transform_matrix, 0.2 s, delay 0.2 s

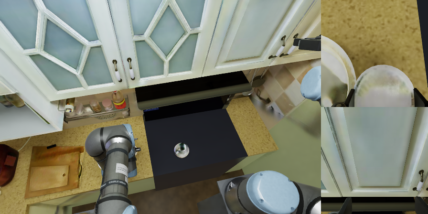R 377 -526 1195, 84 2 -55, 1 -100 -1, 88. L 509 156 151, 36 0 -93, -1 -100 -1, 79. Camera -2 26 1561, 52 -11 -85, -20 -98 0
right matrix: 0.548 0.013 0.837 0.377 -0.004 -1.000 0.018 -0.526 0.837 -0.013 -0.547 1.195; gripper: 0.088
left matrix: 0.932 -0.007 0.363 0.509 -0.009 -1.000 0.004 0.156 0.362 -0.007 -0.932 0.151; gripper: 0.079

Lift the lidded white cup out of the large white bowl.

left matrix: 0.928 -0.088 0.361 0.495 -0.081 -0.996 -0.035 0.101 0.363 0.003 -0.932 0.151; gripper: 0.038
